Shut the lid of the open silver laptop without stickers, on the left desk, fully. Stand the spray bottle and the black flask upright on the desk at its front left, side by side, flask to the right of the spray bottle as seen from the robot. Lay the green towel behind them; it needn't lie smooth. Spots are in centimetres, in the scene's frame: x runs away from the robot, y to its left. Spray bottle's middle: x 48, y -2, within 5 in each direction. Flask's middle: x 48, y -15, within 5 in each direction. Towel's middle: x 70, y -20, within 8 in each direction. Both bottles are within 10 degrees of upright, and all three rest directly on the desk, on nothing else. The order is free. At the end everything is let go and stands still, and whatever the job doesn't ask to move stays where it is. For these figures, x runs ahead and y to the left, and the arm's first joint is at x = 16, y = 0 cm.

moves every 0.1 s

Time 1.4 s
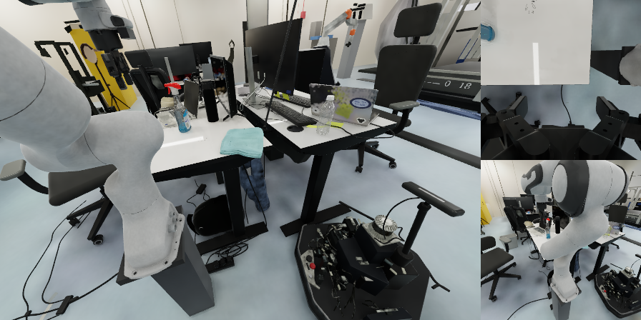C534 R394522411500600501529501404085e430463296

R502500514500502500500
R504501528500503500500
R506501542499505500500
R508503551498506500500
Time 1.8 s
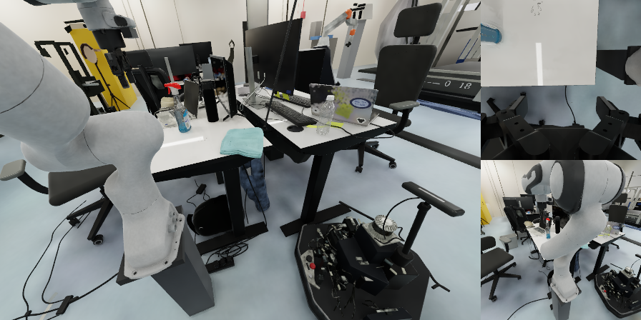C534 R395521415499600503528503404085e429462299

R509504555498507499500
R509504556497507498495
R509504556497507498495
R509503555498507498500
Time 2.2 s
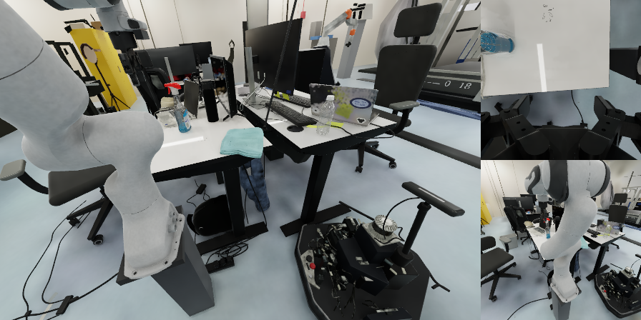C534 R397522431498600502521502402080e424456313

R509503556498507498500
R509502556498507498500
R509502555498507498500
R509503556498507498500
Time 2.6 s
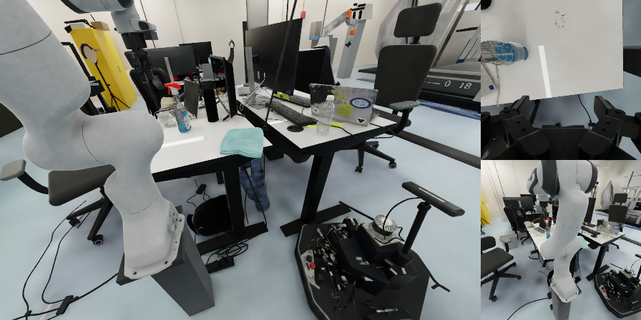C534 R399522446498600502515502401080e421454326

R509503556498507498500
R509503556498507498500
R508503556499507498495
R508503557499508499495
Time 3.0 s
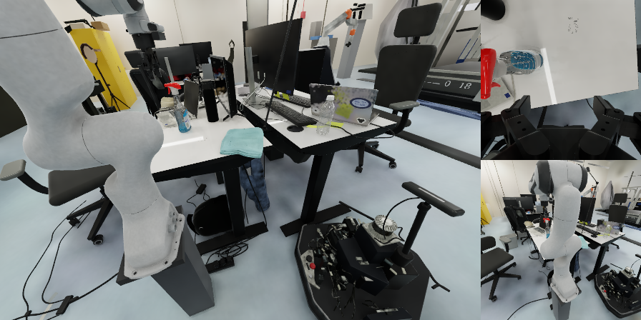C534 R401523460499600502509502400076e418454340

R507504556498508499500
R507504555498507499500
R506504552498507499500
R505504546497506500500
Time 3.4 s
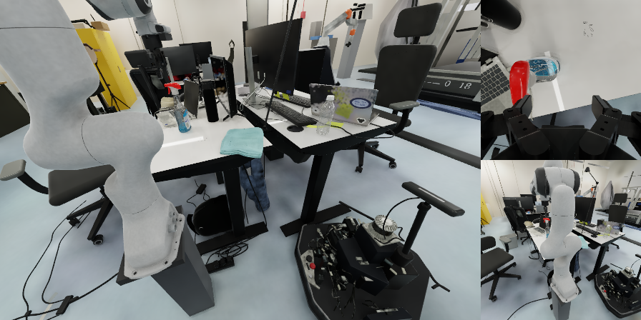C534 R403523475501600503504503400074e416456353

R503503538497506500500
R502502526496504501500
R500501521496504501500
R500501518497504501500
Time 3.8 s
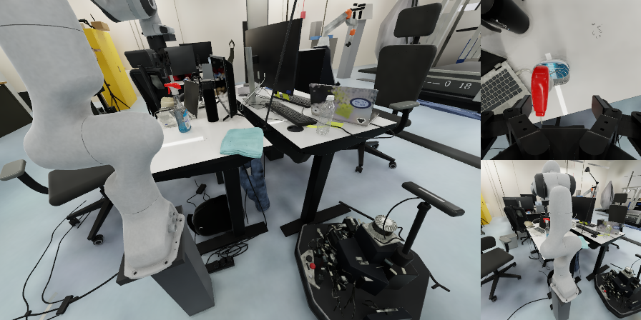C534 R404523483501600502501502400074e415459361

R500501517497504501500
R500502515497503501500
R500503513497503502500
R500503513497503502500
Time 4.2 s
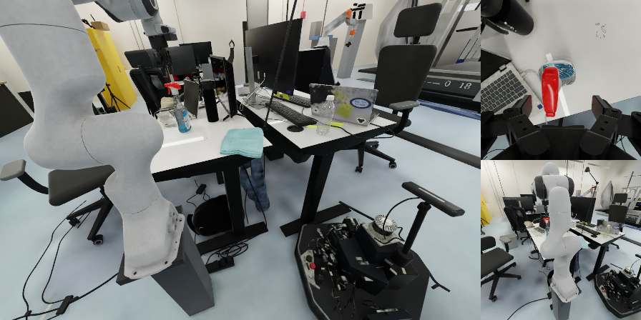C534 R405523487501600502499503400074e414460365

R500503512497503502500
R500503512497503501500
R500503509497503501500
R499503506497502501500
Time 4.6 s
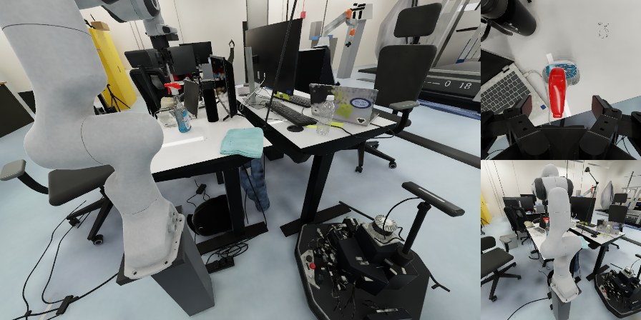C534 R405523489501600502498502400074e414461368

R499503503497502501500
R499502501497502501500
R499502501498502501500
R499502501498502501500
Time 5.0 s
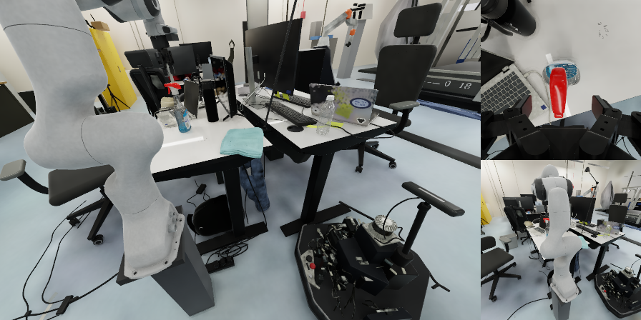C534 R405523490501600502497502400074e414462369

R499503501
R500502501
hold
hold
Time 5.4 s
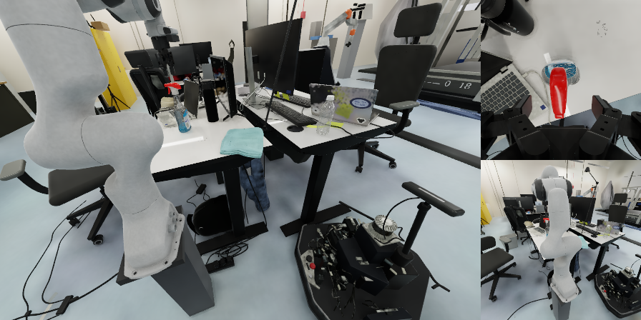C534 R405524490501600500496500400074e414463370

hold
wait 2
R500514501500498501500
R499528504500497501500
R500540504500497500489
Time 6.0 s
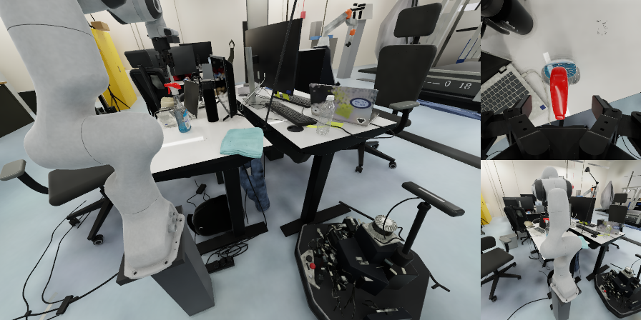C534 R405527491500600499496499400073e413463371

R500547504501496500489
R500542502501496500488
R500533500501496500500
R500519499502496501460
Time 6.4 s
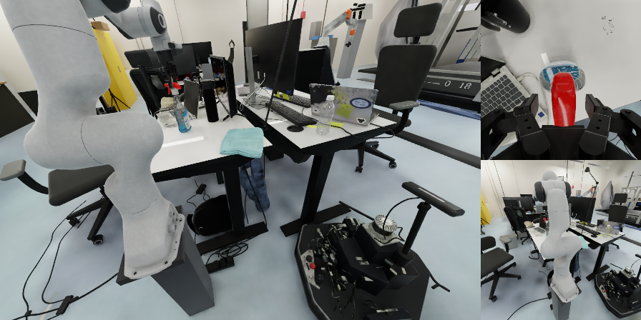C534 R405538492501600498496498400057e413464374

R500509498502496501460
R500503498503496501460
R500501498503497501460
R500501498502497501463
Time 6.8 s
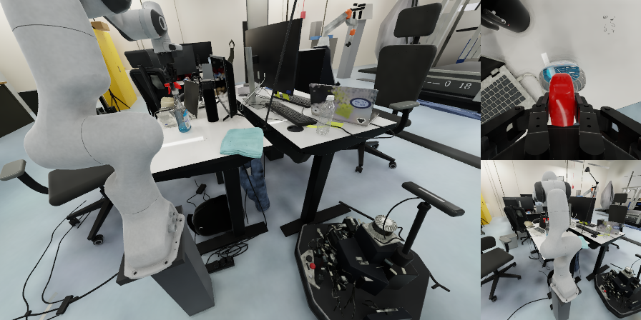C534 R405539492500600498496498400027e413464374

R500502498502497501472
R500502497502497500473
R500502497502498500473
R499502497
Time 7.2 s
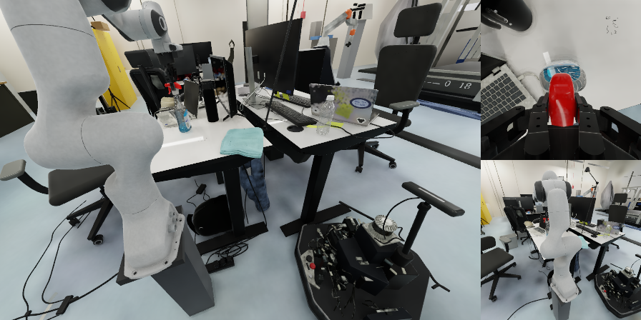C534 R405540492500600500498500400027e413464373

R499501498
hold
hold
R499490500
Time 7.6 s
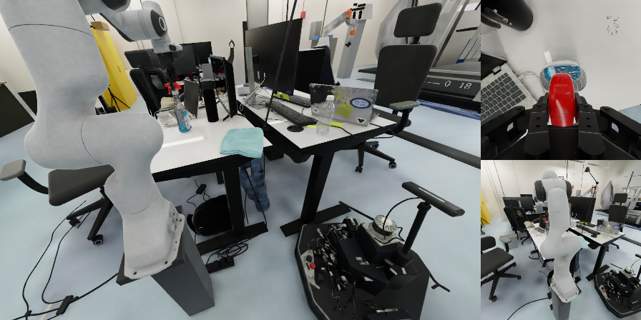C534 R405540491500600501499501400027e413463372

R500479500
R500468500
R501457500
R502460501
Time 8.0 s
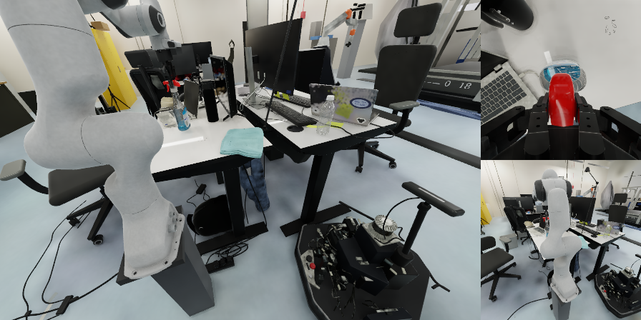C534 R404535491499600501499501400027e413463371

R502469501
R502480501
R502488501
R502490501
